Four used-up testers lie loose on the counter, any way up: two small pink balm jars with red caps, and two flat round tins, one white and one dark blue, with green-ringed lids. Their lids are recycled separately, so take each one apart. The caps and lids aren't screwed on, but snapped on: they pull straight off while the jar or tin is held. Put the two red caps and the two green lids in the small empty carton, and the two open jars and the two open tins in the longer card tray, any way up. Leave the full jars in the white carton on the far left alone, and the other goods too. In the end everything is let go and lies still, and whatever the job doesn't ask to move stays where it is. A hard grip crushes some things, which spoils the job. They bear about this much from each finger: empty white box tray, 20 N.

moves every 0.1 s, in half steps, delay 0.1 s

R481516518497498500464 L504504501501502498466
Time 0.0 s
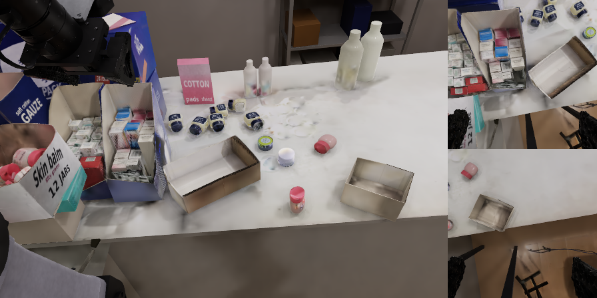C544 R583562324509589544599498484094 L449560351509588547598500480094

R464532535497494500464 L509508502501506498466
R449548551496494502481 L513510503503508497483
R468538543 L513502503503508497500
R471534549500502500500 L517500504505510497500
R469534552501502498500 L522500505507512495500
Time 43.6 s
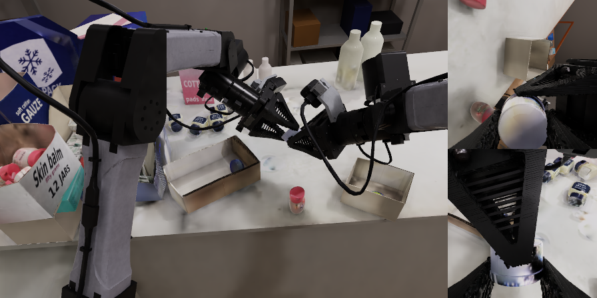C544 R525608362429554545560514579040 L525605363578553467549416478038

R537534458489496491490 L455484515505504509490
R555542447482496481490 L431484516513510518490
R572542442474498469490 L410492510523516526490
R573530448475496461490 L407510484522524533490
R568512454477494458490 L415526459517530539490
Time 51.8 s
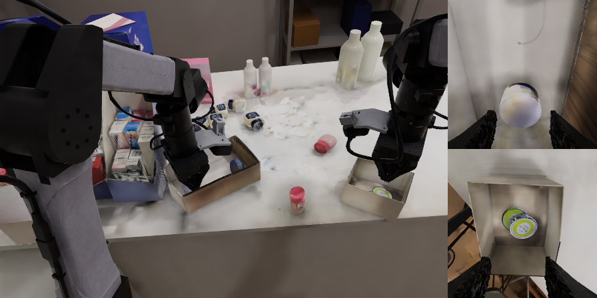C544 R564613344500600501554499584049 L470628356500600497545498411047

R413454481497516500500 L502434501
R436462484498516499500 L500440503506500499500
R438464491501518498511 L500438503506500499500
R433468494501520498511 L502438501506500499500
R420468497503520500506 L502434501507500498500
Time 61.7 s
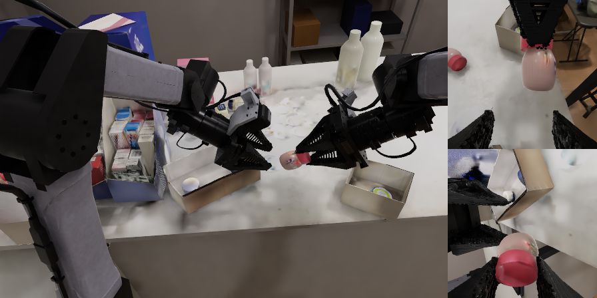C544 R526605348417554514553584489034 L513611351582556486483499401051

R500498503 L505494494499502494500
L503496497
hold
hold
hold
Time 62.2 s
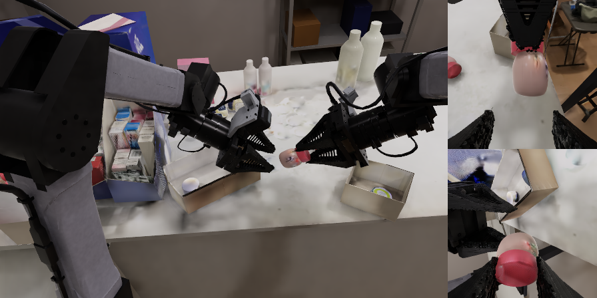C544 R526605348417553514552585488034 L514610350583553484482500402051

hold
L514498496
L526496490
L533494485499498502500
L522492495
L516490503502494501500
L514488508504492501500
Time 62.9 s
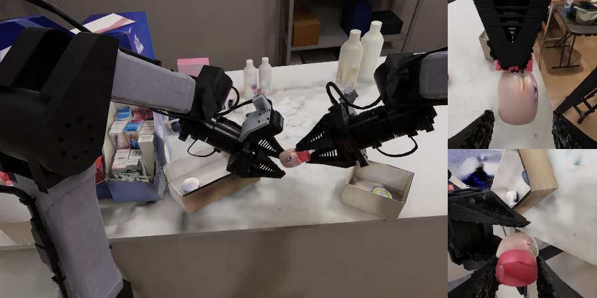C544 R526605348417553515552585488034 L519611347583552481480497402051

L515488507506494502500
L516488505506494502500
L515486510507494503500
L512488510507494503500
L510490510507494503500
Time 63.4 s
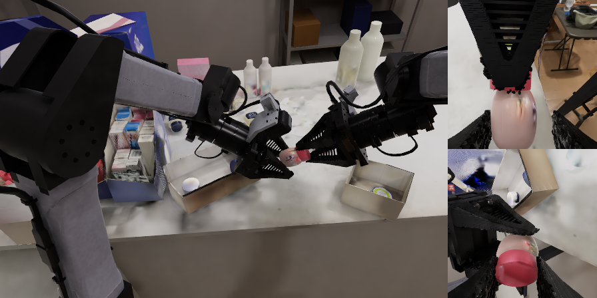C544 R526604348417553515552585489034 L523611345584551480480495402051

L504490514509494505500
L500492516509494505500
L499492514509494505500
L497492516509494505500
L496492515509494505500
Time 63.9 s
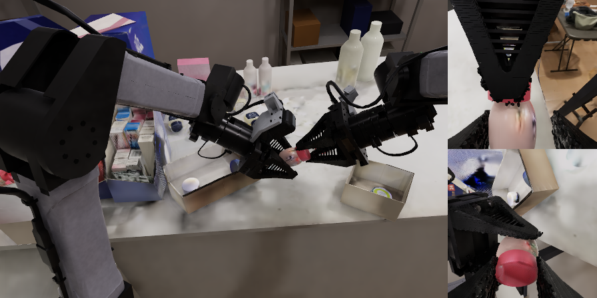C544 R526604348417553515552585489034 L524611345584551480480495402051

L496492515509494505500
L497490513510496503500
L498490509507496501500
L499494507
hold
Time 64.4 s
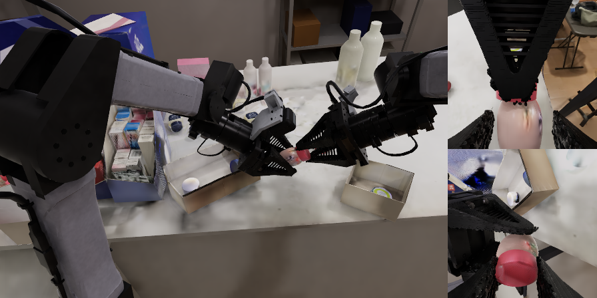C544 R526604348417553515552585489034 L524609347583553485483499401051

hold
hold
hold
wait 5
L500500500500500500468
L500500500500500500468
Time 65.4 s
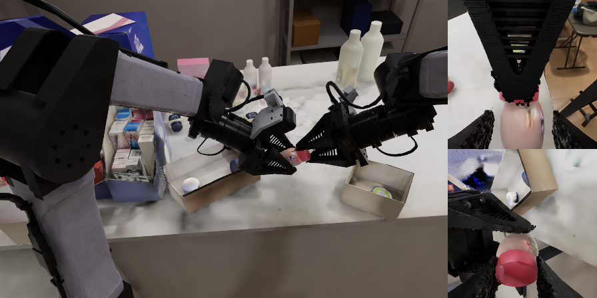C544 R526605348417554515552584489034 L524610347583553485483499401037

L500500500500500500483
L500500497500500500490
L500500497500500500490
L500500497500500500490
R503496500 L498500499
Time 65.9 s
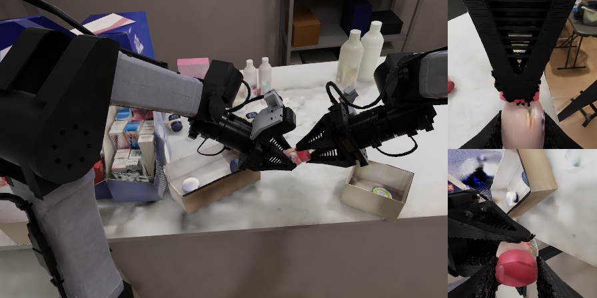C544 R526605348417554515552584489034 L524610347583553485483499401030

R504494498 L496502499
R508492499 L490506500
R514488498 L486508499
R521484496 L480514496
R528480494 L470520499
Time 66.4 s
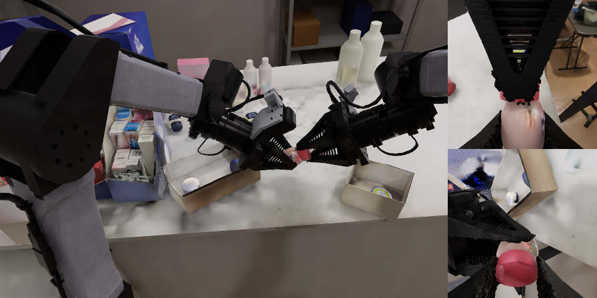C544 R527604348417554514553584491034 L524609348584552486483501402030

R545484495498508490490 L448530507496492515490
R564488497498516478490 L427538518496480527490
R577500500495524465490 L408542528495468542490
R591510502495530452490 L391546536494458552490
R607522504494538441490 L378548546492448561490
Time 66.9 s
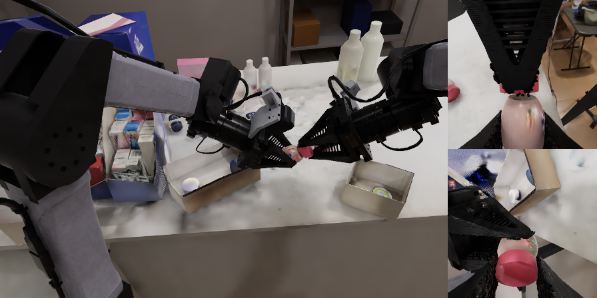C544 R533603349423561518560579489034 L517611350581559493490501401030

R581520496491532447490 L407526536496458553490
R557522490492528450490 L429512525498464547490
R553524489491528451490 L431506529499464546490
R553526489492528450490 L430500536502462545490
R550528492493528451490 L429492543504462547490
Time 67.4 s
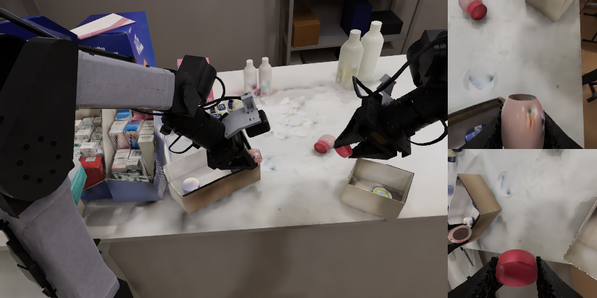C544 R548607350449582527577557473034 L503616355560579508513500401030

R552530493496528451490 L428488548506460546490
R553528494496530451490 L427486549508460545490
R539516496499522463490 L443486536506470533490
R538512497500522464490 L447484534505472532490
R537510496502520466490 L450482534506474531490
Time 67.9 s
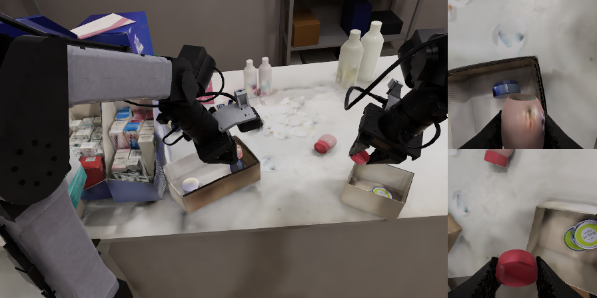C544 R556612350473592528585536461034 L493616360538590519531506405030

R534510496502520468490 L451482535507474529490
R523506493503516474490 L460486527505482522490
R522502495503514477490 L464490522504484521490
R519502495504514480490 L468488523503484518490
R519502495504512480490 L469488526505484519490
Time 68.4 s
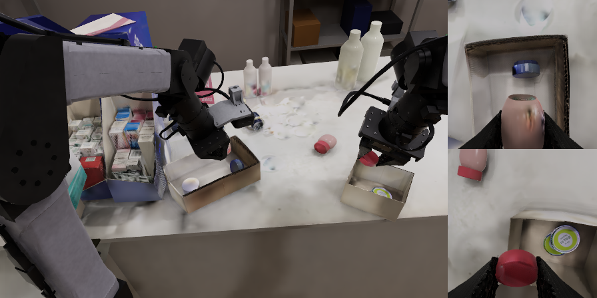C544 R560615351488595528586524455034 L487615363526594524540512409030

R518504494504512480490 L470490525503486518490
R518504494504512480490 L470492525502486520490
R516506493502512481490 L471494523502486520490
R515504494504512483490 L474498523502488517490
R511504493503510487490 L479502516499490514490
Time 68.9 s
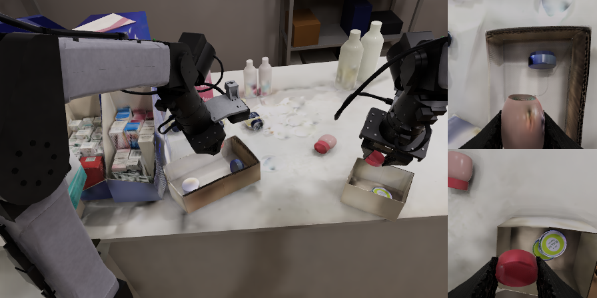C544 R563615351497596529586517451034 L484613366518595528545517412030

R505502494503508490490 L484504513498494512490
R501500493502506491490 L489502514500496510490
R501500493503504493490 L490502515501496508490
R499502492502504494490 L492502514499496507490
R501498493502504494490 L493502512499498507490
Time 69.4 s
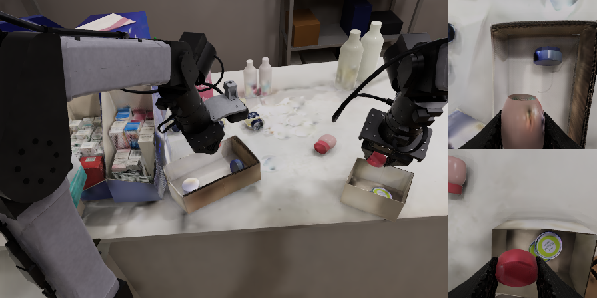C544 R564617350500596528585515450034 L483614367515595527546518413030

R501492498504504495490 L495502506
R502490501 L496500502
R502494501
hold
hold
